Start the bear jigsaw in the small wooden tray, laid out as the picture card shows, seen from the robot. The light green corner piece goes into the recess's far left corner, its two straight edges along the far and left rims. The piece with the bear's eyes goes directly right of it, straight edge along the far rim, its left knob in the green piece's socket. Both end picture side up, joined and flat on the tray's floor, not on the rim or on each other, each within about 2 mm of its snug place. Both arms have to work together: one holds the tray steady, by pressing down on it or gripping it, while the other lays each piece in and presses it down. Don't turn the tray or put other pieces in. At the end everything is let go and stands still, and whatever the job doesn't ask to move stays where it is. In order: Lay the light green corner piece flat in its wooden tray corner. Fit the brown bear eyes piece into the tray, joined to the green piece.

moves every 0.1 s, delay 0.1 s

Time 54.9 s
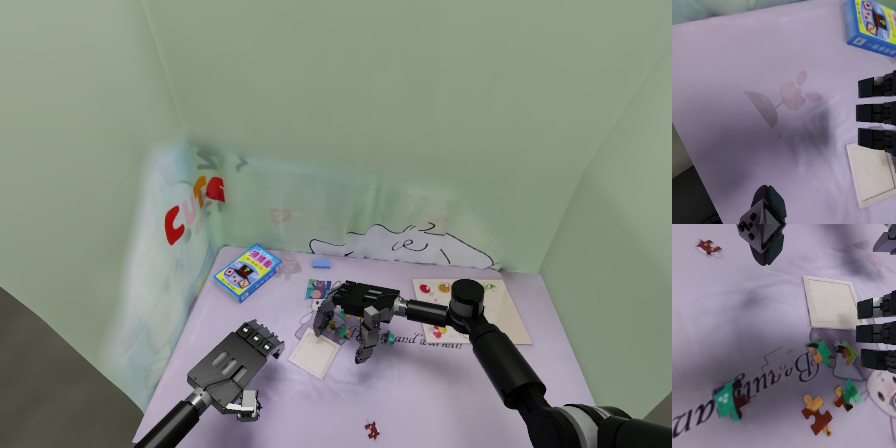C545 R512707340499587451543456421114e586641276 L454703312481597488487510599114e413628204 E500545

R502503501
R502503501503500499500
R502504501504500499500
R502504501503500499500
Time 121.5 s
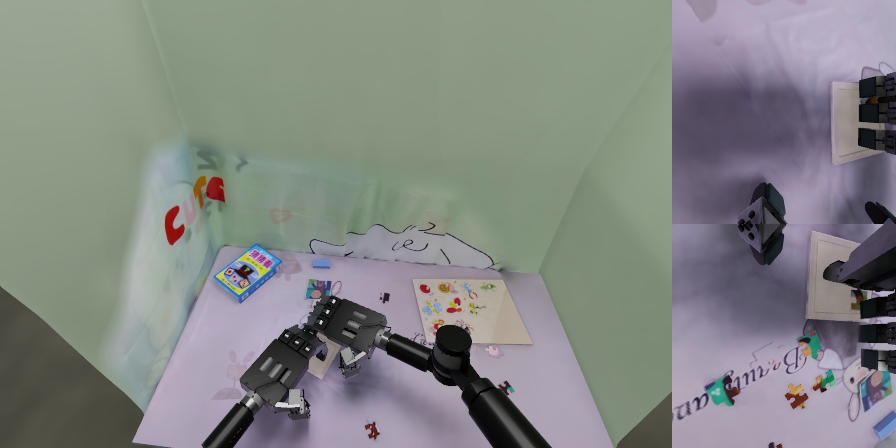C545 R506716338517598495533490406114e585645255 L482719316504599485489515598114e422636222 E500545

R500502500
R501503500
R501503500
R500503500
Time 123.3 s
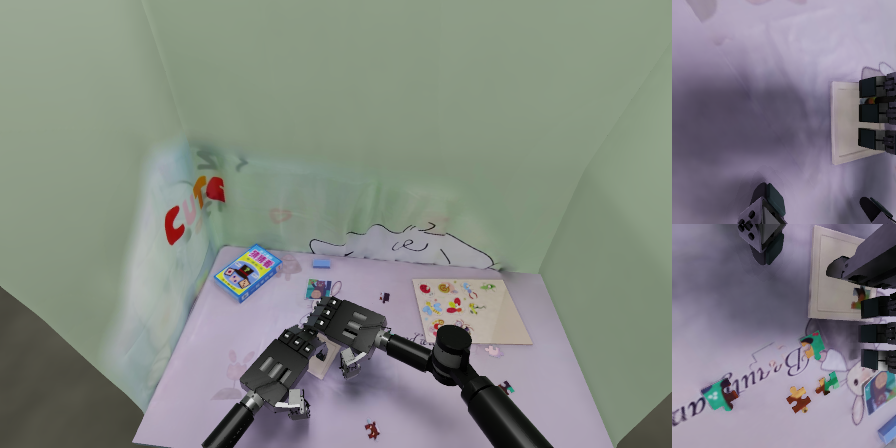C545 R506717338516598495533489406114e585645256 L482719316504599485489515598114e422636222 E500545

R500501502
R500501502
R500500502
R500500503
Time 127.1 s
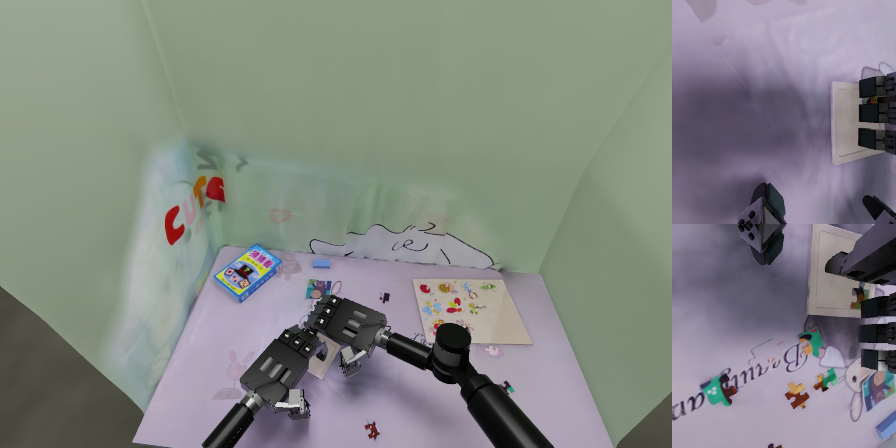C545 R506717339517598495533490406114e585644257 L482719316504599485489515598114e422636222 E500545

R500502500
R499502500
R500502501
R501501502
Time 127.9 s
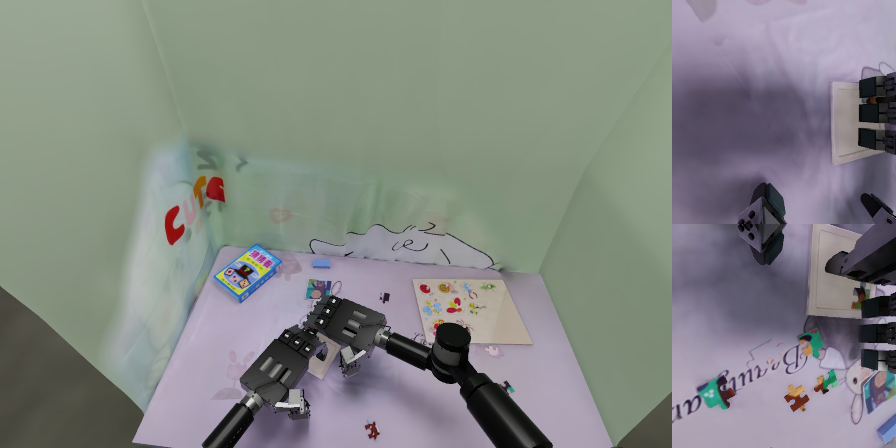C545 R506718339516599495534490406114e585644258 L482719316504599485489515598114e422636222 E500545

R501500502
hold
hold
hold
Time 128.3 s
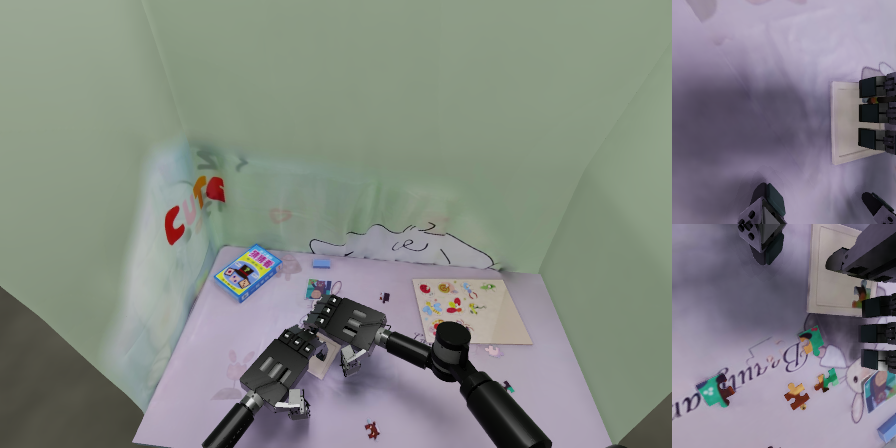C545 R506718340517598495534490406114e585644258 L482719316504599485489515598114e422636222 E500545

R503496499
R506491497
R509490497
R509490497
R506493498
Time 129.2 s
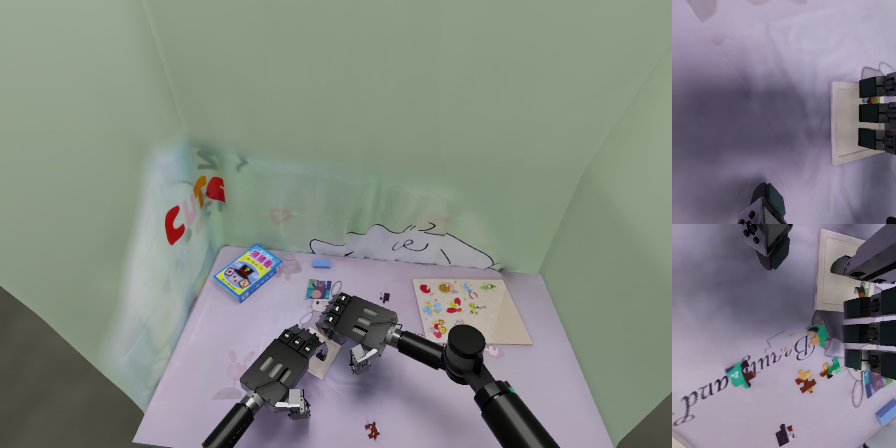C545 R512712338517598495533490406095e589645252 L482719316504599485489515598114e422636222 E500545

R512497492499501501500
R508498494
R508498494499501500480 L500497500
R509497492499501500480 L500495500
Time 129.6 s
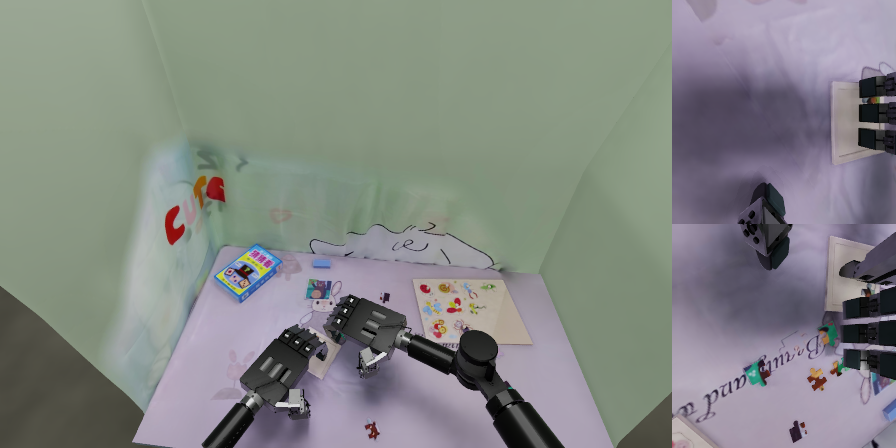C545 R516711335516599493531489406081e592646248 L482718316504599485489515598114e422636222 E500545

R511497491499501501500 L500495500
R511497492 L500495500
R511497492499501501500 L500494500
R507498494 L500496500
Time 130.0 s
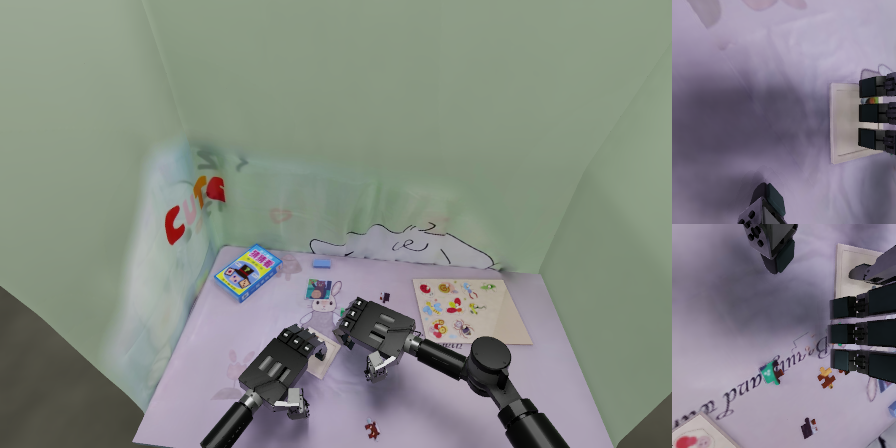C545 R521709332515599492530488405072e595646243 L482717316504599484489516598114e421635221 E500545

R508498493499501500479 L498498502
R510497492499502500480 L496499506500499501500
R511497492499502500506 L495499507
R510497491 L495499507499499500500
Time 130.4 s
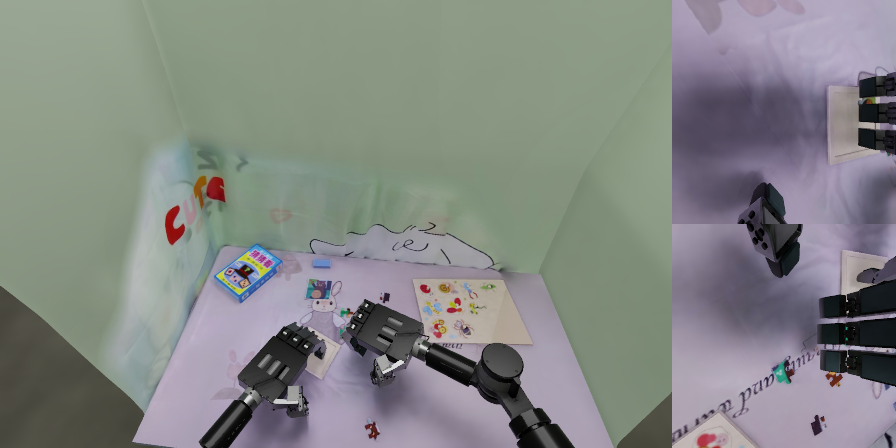C545 R524708329514599490528487405051e597645239 L481716316503599484488517598114e421635220 E500545

R511497492499501501500 L495499507
R508498494 L496499506
R503499491499501501517 L497500505500499500500
R500500487499502501517 L496500505
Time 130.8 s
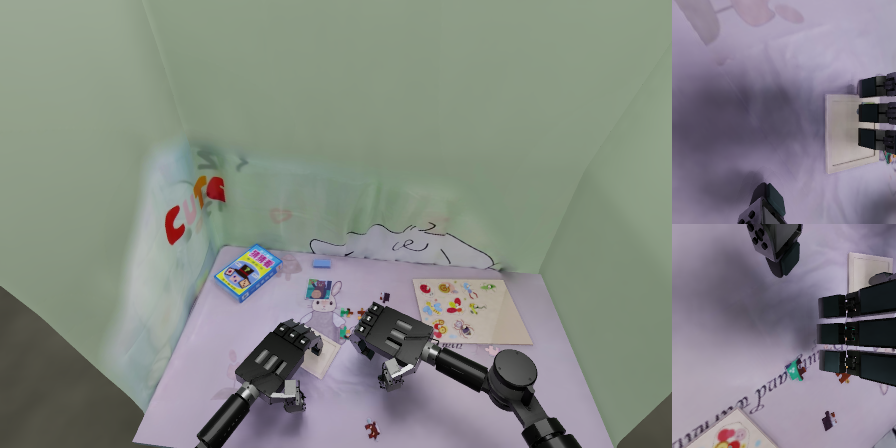C545 R528707326513599489527486405051e599645236 L479716318503598483487518598114e420636221 E500545

R500501485499502500505 L496499505
R499500485500502500500 L496499506500499500500
R500500485500502501500 L496499506
R500501484499502501500 L496499506
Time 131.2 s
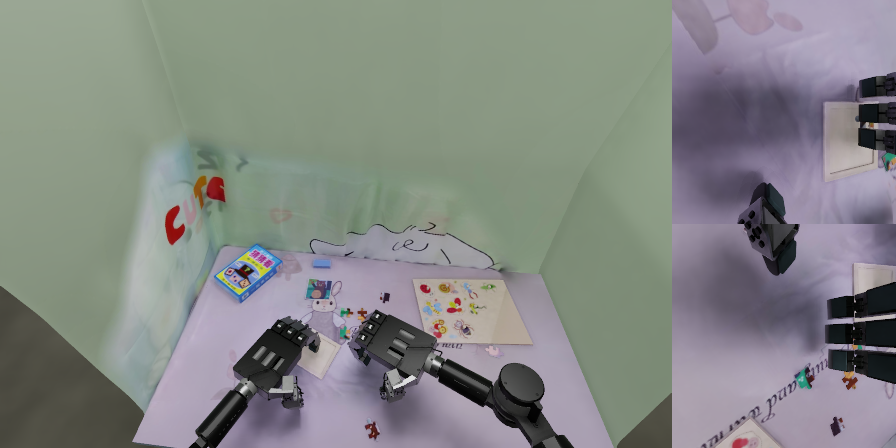C545 R529707321513599489525486404067e599643230 L478716320503598482486518597114e420636222 E500545

R499500485499503501500 L496499505500499500500
R499500491 L498499504
R499500490499501501517 L498500504
R500500487500502500517 L496499505500499500500
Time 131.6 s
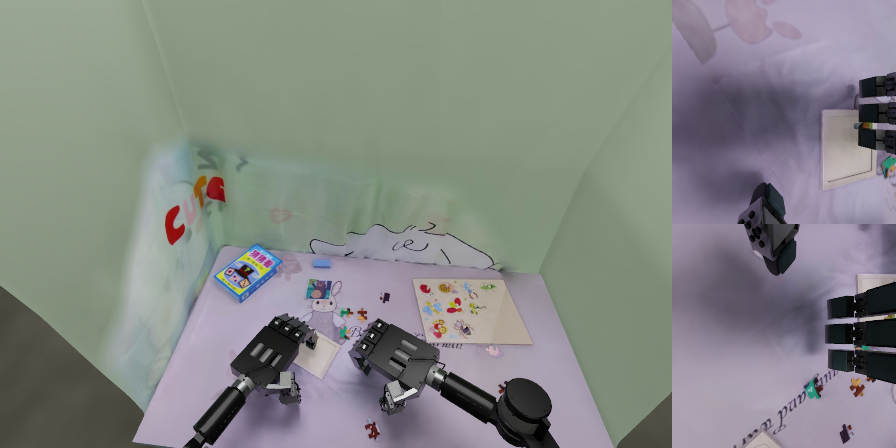C545 R528707315511599487522485404073e600641223 L476716323503598482485518597114e419637223 E500545

R500500485500502500505 L496499505
R499501485499502501500 L496499505
R499501485499502501500 L496499506499500501500
R499500485499503501500 L496499506
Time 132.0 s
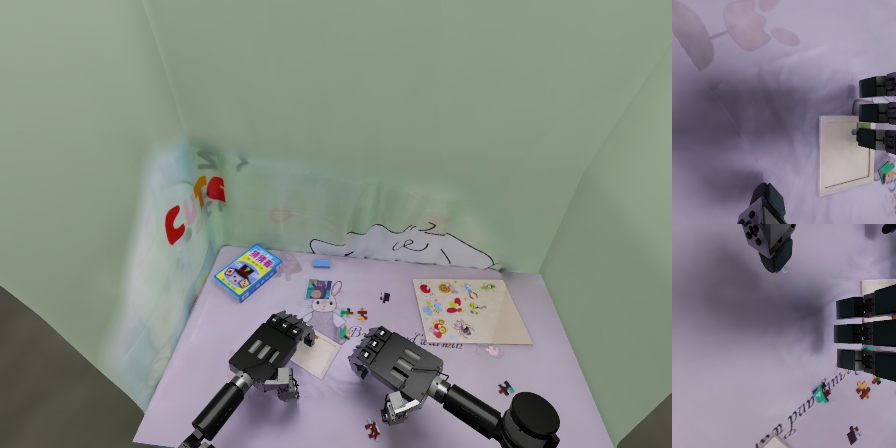C545 R529707309511599487519485403083e600639218 L474715325504598482484519597114e418638223 E500545

R500500485499503501500 L496500506500499500500
R499500490 L498500504
R499500490500501501517 L498499504
R500500487500502501517 L496499505
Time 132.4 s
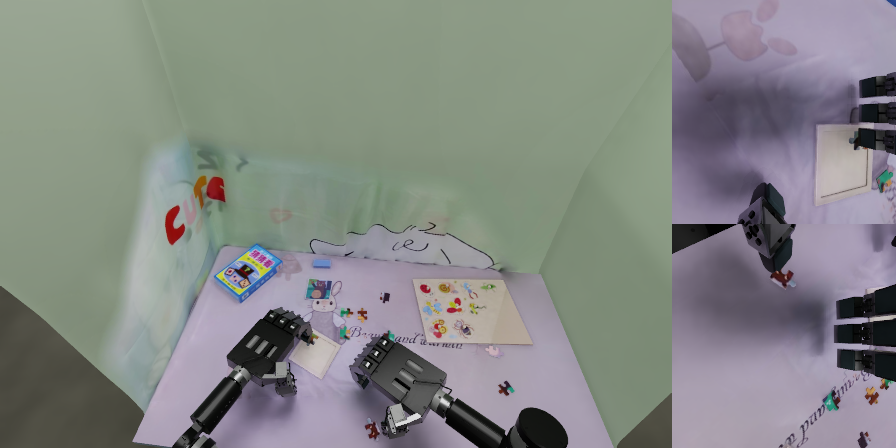C545 R529707304510598485516484403083e600636213 L473715327503598481483519597114e418638224 E500545

R499500484499503501505 L496499505500499500500
R499500485 L496499505
R499500485499502501500 L497499506
R500500485499503501500 L496499506500499500500
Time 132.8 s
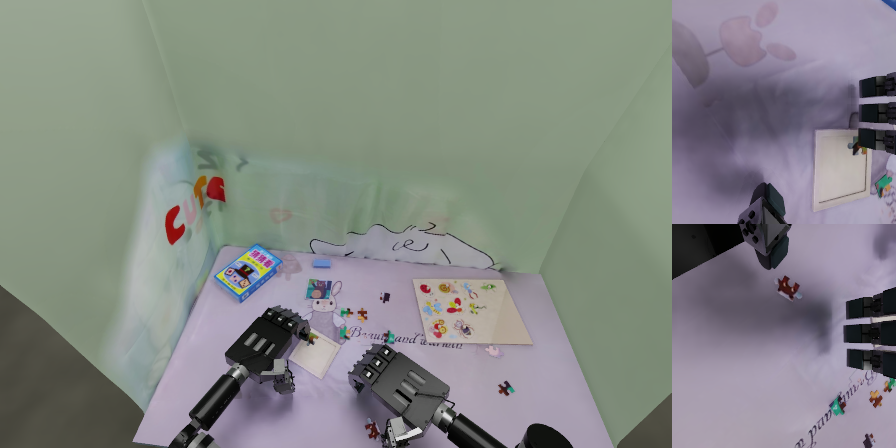C545 R528707298509599486514485402098e600633208 L471715328503598481482520596114e417639225 E500545

R499500485499503501500 L496499506
R499500490 L498500503
R499500490499501501517
R500500488500502501517
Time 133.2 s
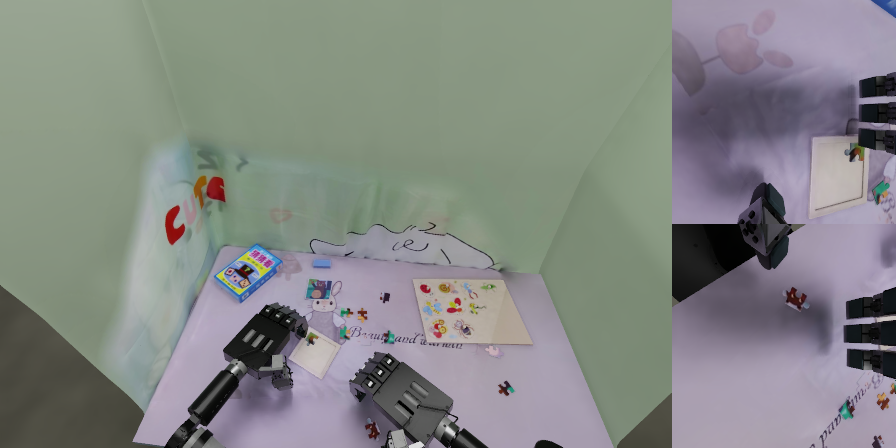C545 R528707294507599485510484402104e599629203 L470715330503598481481520596114e417639226 E500545

R500500485499503501505
R499499485499503501500e503492490
R499500485e504493491
R499500485499502501500
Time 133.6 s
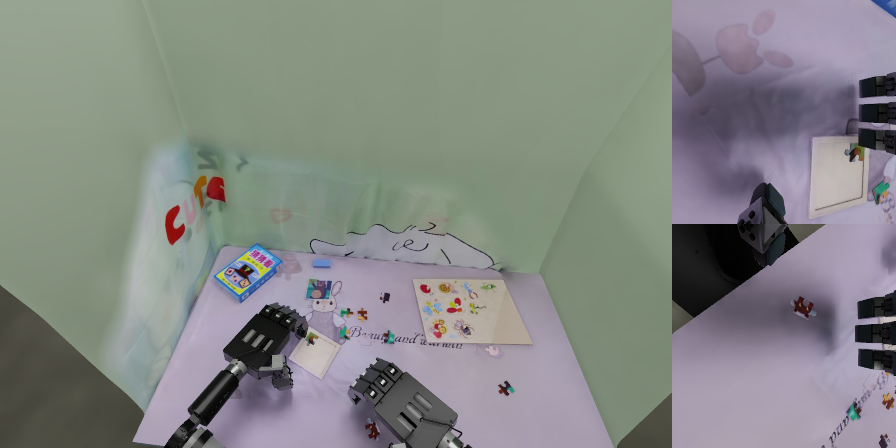C545 R528706288506599485507484401114e598626199 L470715330503598481481520596114e417639226 E500545

R500500485499503501500
R499500490
R499500490e504496495
R499500487499502501500e505494493
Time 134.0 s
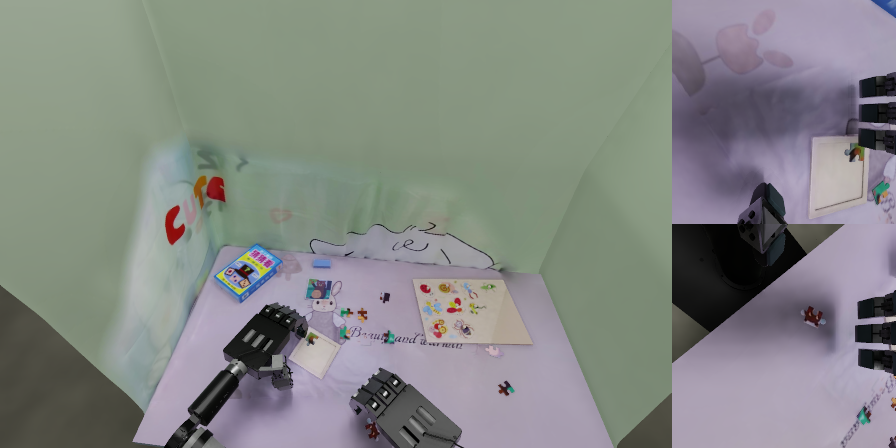C545 R528707283506599484505483401114e597622196 L470715330503598481481520596114e417639226 E500545

R499500485499503501500
R499500485499503501500
R499499485
R499500485499502501500e502492493
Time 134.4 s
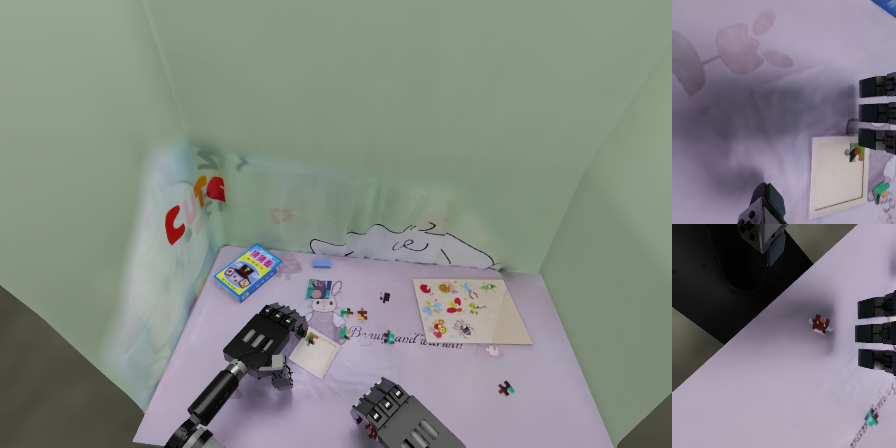C545 R528706277504598483502483401114e597618193 L470715330503598481481520596114e417639226 E500545

R499500485499503501500e503493494
R499500487499502502500
R500500488500502501500
R500500490
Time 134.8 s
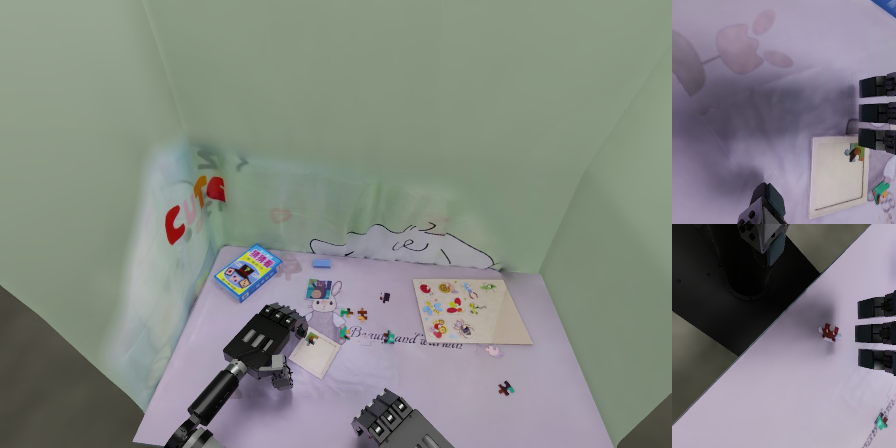C545 R528707272503598483499483402114e597616190 L470715330503598481481520596114e417639226 E500545

R499500490499502501500e504496496
R499500491e507498497
R499500491
R500500493500501501500
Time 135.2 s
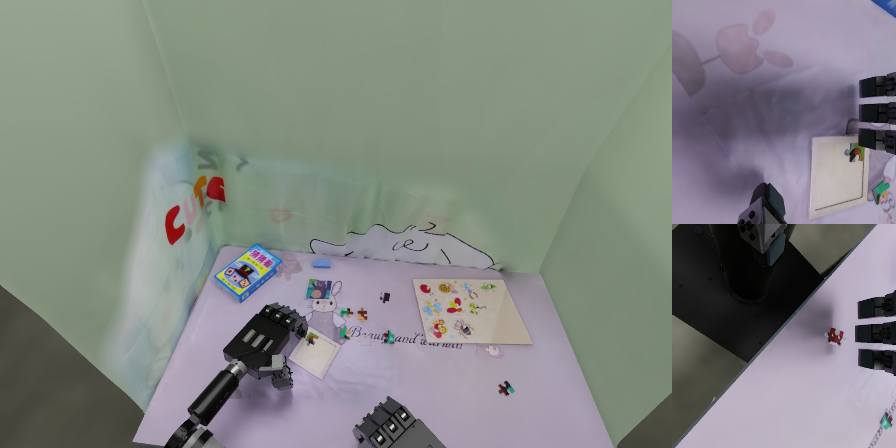C545 R528707268502598482497482402114e597613189 L470715330503598481481520596114e417639226 E500545

R500500494
R499500494499502501500
R499500495e507500498
R500500495e510502499
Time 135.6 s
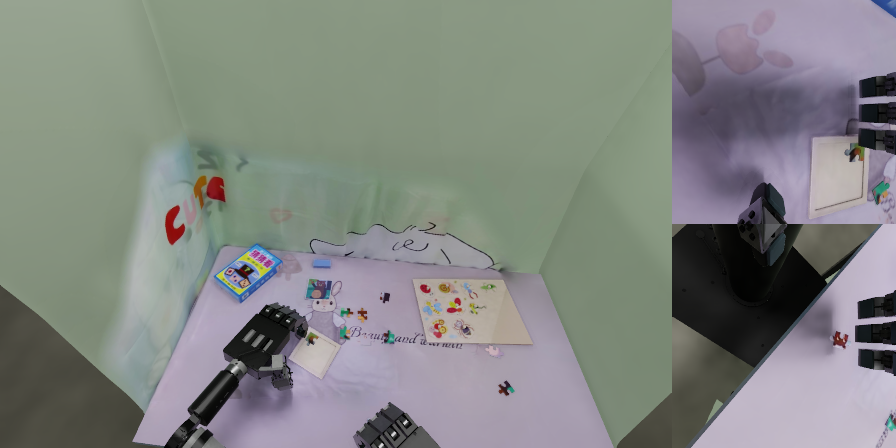C545 R528706265501598482496482402114e597612188 L470715330503598481481520596114e417639226 E500545

R500500495
R500500496
R500500497500501500500
R500500497
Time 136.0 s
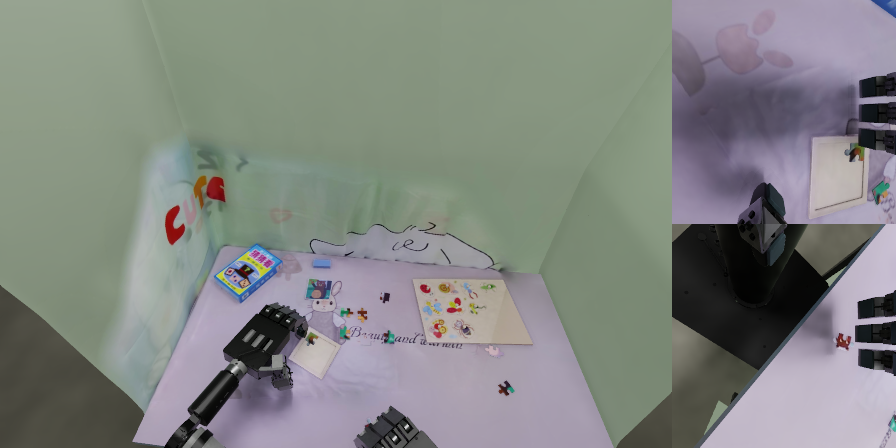C545 R528706263501598482495482402114e599612187 L470715330503598481481520596114e417639226 E500545

R499500497e508503500
R500500497e510504501
R500501497
R500501498
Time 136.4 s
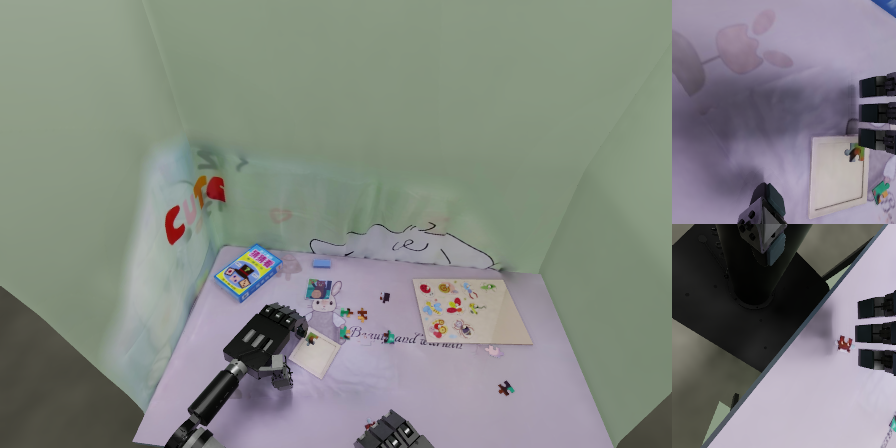C545 R528706262501598482495482402114e601612187 L470715330503598481481520596114e417639226 E500545

R500500498500501500500
R500500498
R499500497e506502500
R499500497e508503501
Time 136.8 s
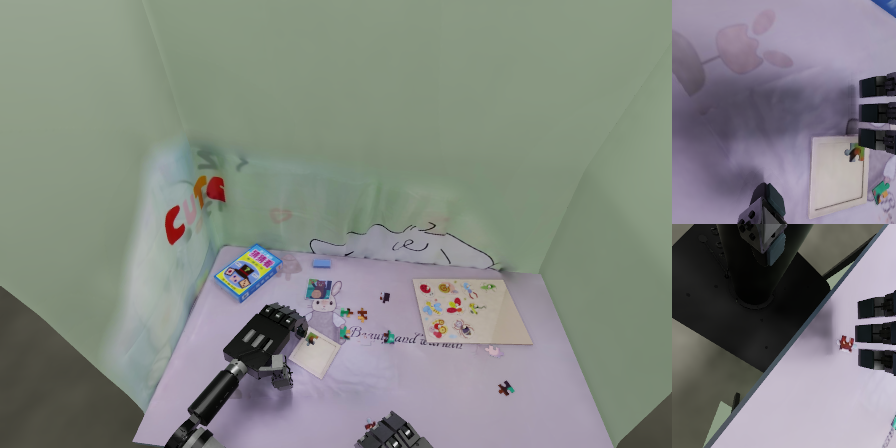C545 R528706261501598482494482402114e600611187 L470715330503598481481520596114e417639226 E500545

R499500498500501501500
R500500498
R500500498
hold
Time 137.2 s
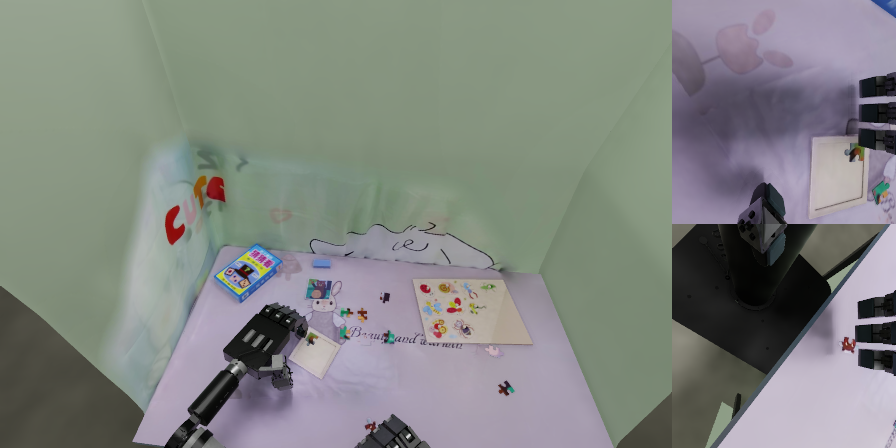C545 R528707260501598482493482402114e602612187 L470715330503598481481520596114e417639226 E500545

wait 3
R500503500
R500506500
R499507500
R499506500
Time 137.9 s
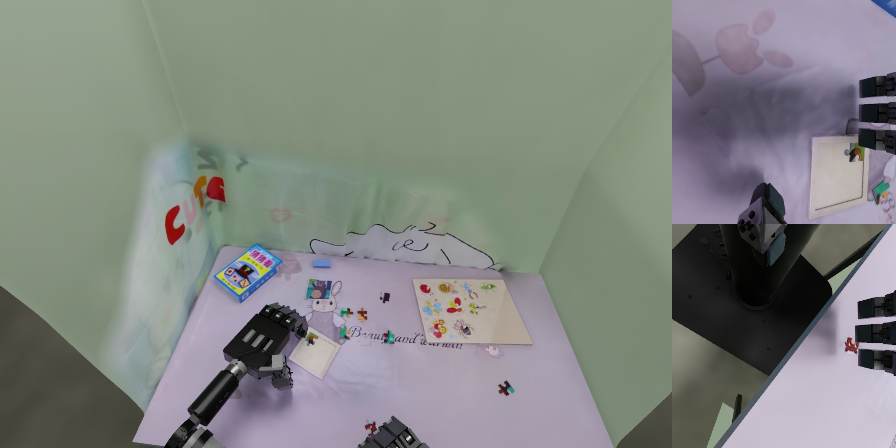C545 R528708259501598481493481402114e602612187 L470715330503598481481520596114e417639226 E500545

R499505500
R500505500e506506503
R500505500e507507504
R500504500
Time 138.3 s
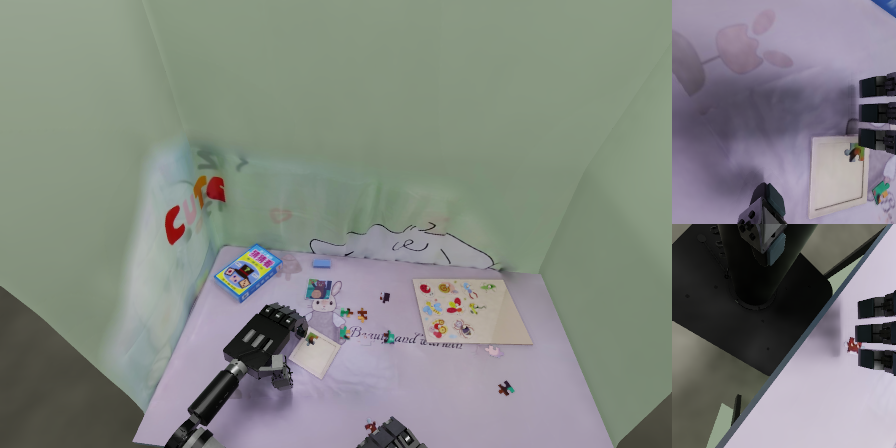C545 R528710260500598482493482402114e602614188 L470715330503598481481520596114e417639226 E500545

R500504500
R499504500
R500503500
R500502501
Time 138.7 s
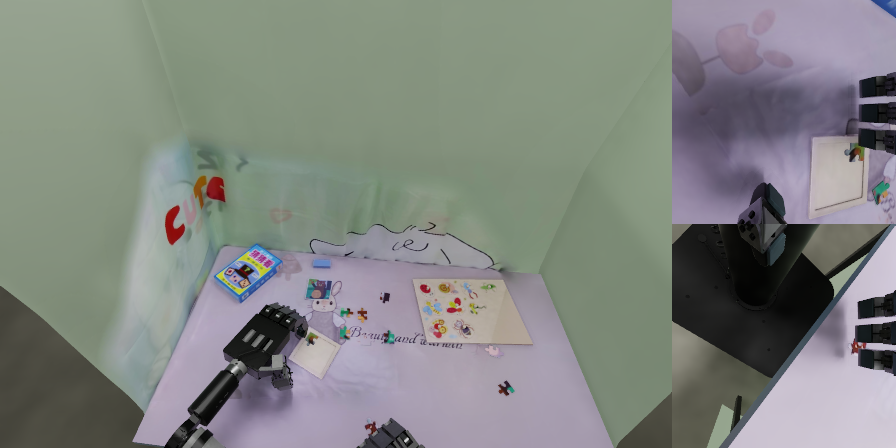C545 R528711259500598481493481402114e602615189 L470715330503598481481520596114e417639226 E500545

R500503500
R499503500
R499503500
R500504500e505505503
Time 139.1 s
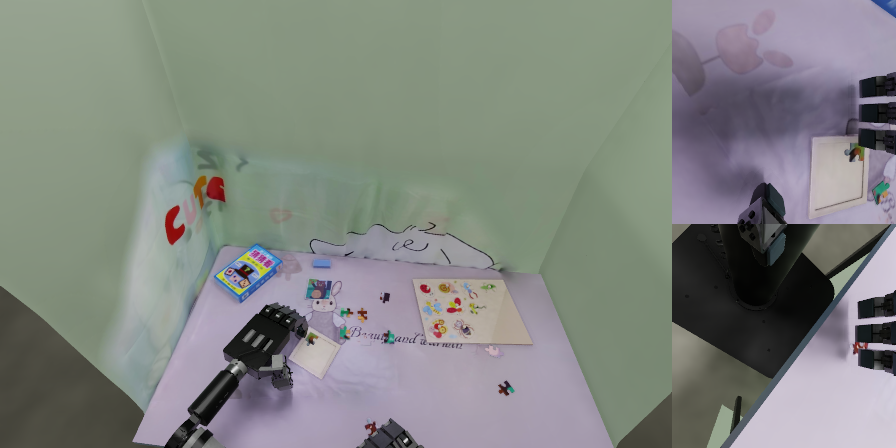C545 R527712259500598481493481402114e602616190 L470715330503598481481520596114e417639226 E500545

R500504500e506505503
R500503500
R500503500
R500503500
